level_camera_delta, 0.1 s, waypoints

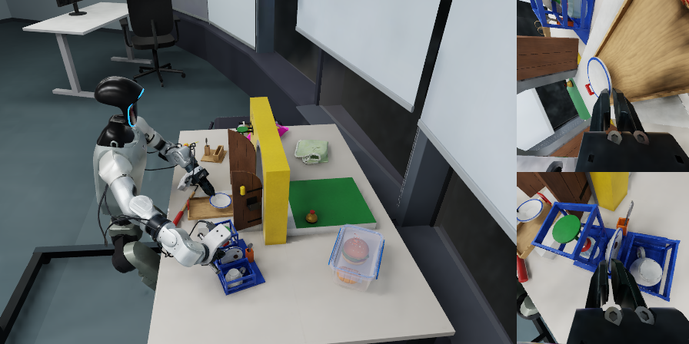R -108 827 777, 42 66 62, 65 25 -72, 4. L -166 830 1067, 60 66 -45, -53 75 40, 5. Camera 909, 0 57 82, 100 0 0

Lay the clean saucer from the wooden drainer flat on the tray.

R500504499499500500496 L500500500500500500495
